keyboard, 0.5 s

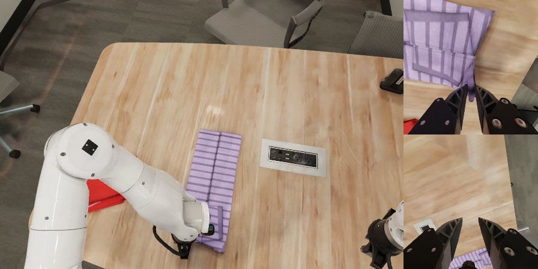R 421 818 116, 0 100 0, -53 0 -85, 33. L -62 1000 150, -10 99 -7, 1 -6 -100, 12. Camera 1054, 0 89 46, 100 0 0

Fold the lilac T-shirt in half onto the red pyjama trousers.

L> a4 r48 w60 e10 j3 x12
